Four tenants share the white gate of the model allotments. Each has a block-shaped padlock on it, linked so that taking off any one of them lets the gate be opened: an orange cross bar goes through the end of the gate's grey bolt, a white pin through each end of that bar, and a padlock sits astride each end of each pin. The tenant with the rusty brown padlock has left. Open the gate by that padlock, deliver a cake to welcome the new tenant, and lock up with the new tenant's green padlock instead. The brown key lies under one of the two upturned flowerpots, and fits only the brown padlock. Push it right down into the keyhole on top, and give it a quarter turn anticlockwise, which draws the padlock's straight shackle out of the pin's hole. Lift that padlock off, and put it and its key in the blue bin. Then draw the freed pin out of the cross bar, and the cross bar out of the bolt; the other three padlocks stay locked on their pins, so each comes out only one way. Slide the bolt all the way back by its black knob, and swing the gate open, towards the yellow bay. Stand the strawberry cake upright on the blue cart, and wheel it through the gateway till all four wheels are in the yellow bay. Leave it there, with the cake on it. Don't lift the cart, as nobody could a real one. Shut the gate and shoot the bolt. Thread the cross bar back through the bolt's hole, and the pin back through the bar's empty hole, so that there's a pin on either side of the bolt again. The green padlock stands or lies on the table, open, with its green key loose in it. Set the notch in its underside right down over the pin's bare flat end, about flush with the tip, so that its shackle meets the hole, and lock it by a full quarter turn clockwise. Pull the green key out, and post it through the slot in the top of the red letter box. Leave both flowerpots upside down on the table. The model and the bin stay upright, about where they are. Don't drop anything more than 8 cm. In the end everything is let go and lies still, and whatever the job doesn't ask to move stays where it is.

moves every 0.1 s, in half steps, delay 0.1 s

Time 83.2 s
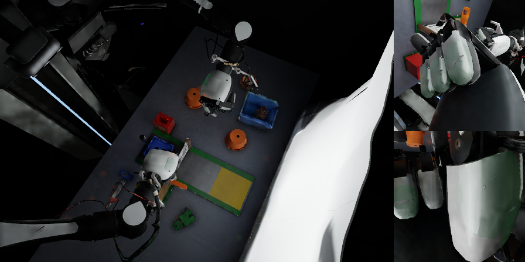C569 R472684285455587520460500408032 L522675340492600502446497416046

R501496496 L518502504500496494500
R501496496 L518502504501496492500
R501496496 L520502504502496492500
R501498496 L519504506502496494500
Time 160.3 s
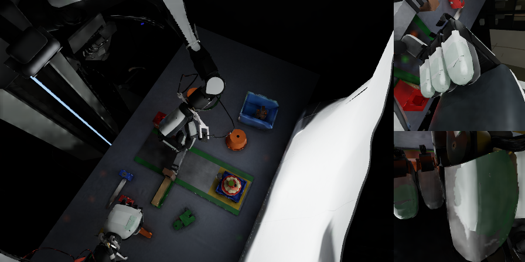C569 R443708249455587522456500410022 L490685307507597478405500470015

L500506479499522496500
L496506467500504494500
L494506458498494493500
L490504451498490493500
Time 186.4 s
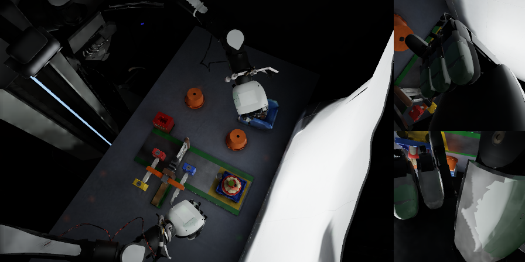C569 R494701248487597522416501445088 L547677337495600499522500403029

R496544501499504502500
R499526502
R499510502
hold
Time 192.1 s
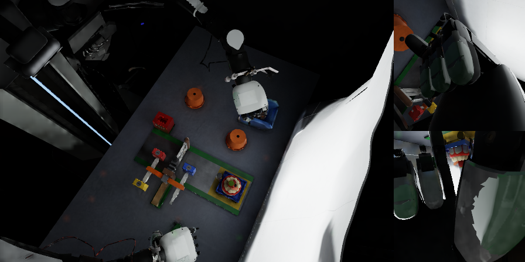C569 R487699239493582557400496494080 L547677337495600499522500403029

R494490492512564510500
R495490494510556503500
R500490494504546493500
R495492494509546486500
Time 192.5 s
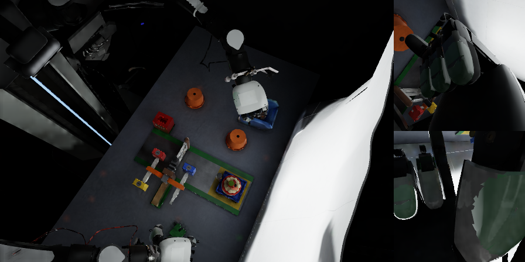C569 R487697238515576563407490534080 L547677337495600499522500403029

R493496496512546481500
R492500491510542474500
R492502493516542469500
R491516495509530480500
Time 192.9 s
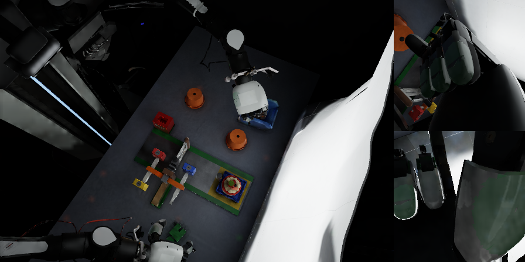C569 R487697239547563562422496562080 L547677337495600499522500403029

R494530494503518490500
R499520497501508496500
R499510502
hold
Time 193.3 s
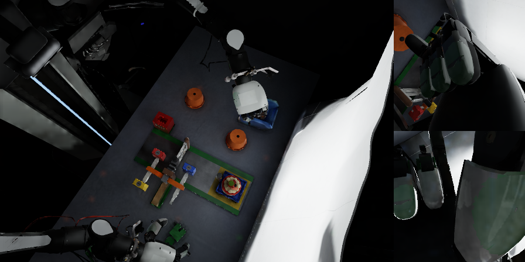C569 R486701239557557559429499570080 L547677337495600499522500403029

R500498494
R500496494
R500496494
R500498494
R500498494
R500498494
R500496494
R500496494
R500498494
R500498494
R500514494498500499495
R500530494498500499495
R500540494498500499489
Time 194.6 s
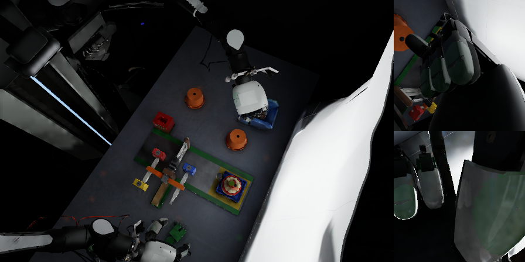C569 R486702238558557558429500570080 L547677337495600499522500403029

R501542498498500499489
R501526496498500499489
R502510494500500500489
R500500494500502500490
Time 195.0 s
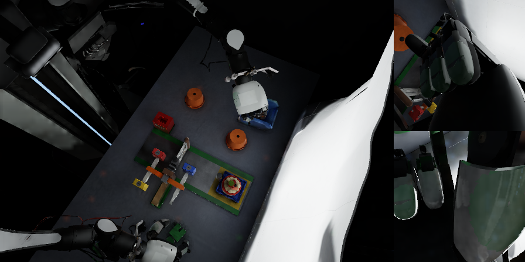C569 R486709239557557559428500570069 L547677337495600499522500403029

R501498492498502499493
R500498494
R500498494
R500498494
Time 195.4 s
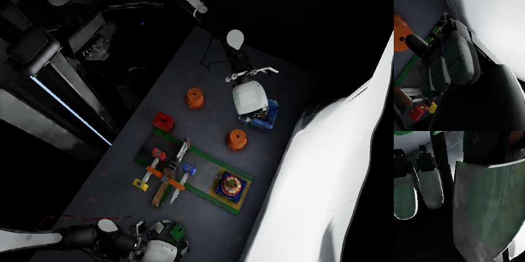C569 R486709239557557559429500570062 L547677337495600499522500403029

R500496494
R500496494
R499498496
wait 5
R501498498500500500460
R501498498500500500460
R501500498500500500460
R501500498500500500466
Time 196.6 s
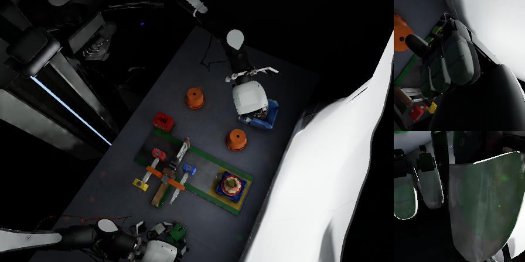C569 R486709239558557558429500570039 L547677337495600499522500403029

R499500497500500500466
R501500498500500500466
R501482498
R501464498
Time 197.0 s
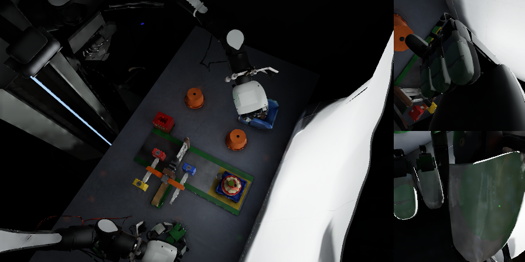C569 R486708239557558558429500570039 L547677337495600499522500403029

R501452498
R501452498
R498470499
R500486500
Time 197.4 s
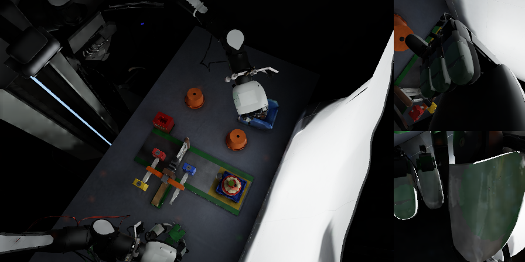C569 R486701238557558558429500570039 L547677337495600499522500403029

hold
hold
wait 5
R499488504489498509490
R499474508479494519490
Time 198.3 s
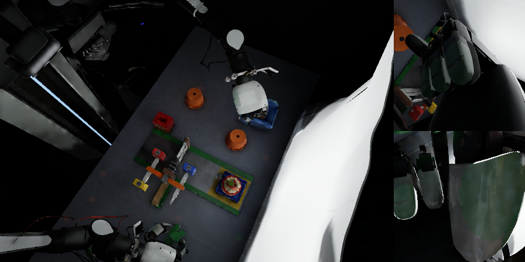C569 R486700238556560557429500570039 L547677337495600499522500403029

R504458520479492519490
R505456523477492518490
R505456525473494519490
R507456525471494520490
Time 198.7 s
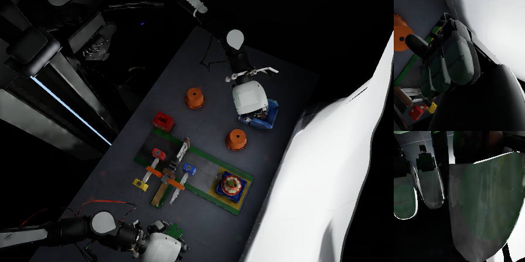C569 R485694239542579545425502566039 L547677337495600499522500403029

R507452530467494525490
R508450534465492531490
R512446542460492533490
R513446544457490537490
